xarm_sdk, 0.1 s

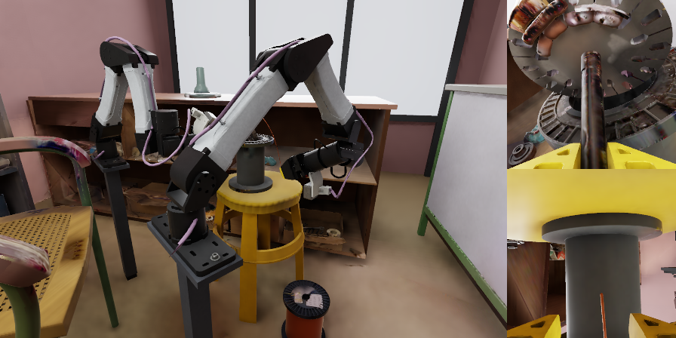R 388 -184 84, -11 86 -50, -99 -12 1, 36. L 269 -15 168, 100 -9 0, -9 -92 -37, 14. Camera -163 -687 346, 60 73 -33, 77 -64 0
right.set_servo_cartesian([387.7, -183.9, 83.6, 178.6, 60.3, -84.4])
right.set_gripper_position(328)
left.set_servo_cartesian([269.1, -14.7, 167.6, -90.7, -68.3, -94.7])
left.set_gripper_position(124)

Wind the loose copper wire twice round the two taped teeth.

right.set_servo_cartesian([387.6, -183.9, 83.1, 178.5, 60.3, -84.5])
right.set_gripper_position(320)
left.set_servo_cartesian([267.8, -11.3, 162.6, -92.6, -66.9, -92.2])
left.set_gripper_position(0)
